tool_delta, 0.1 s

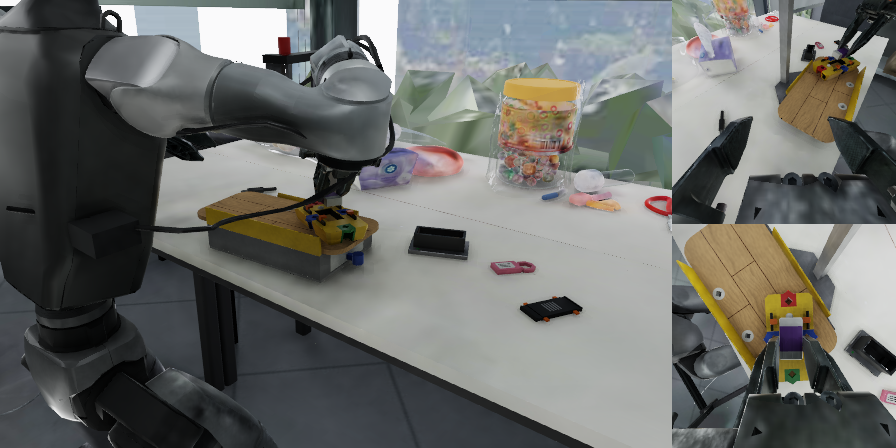R -8 254 722, -21 87 44, 91 0 41, 23. L -215 229 868, 88 48 -2, -2 0 -100, 83. Camera 359, 0 38 92, 100 0 0

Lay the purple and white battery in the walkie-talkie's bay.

R499501503500500498477 L500500500500500500501
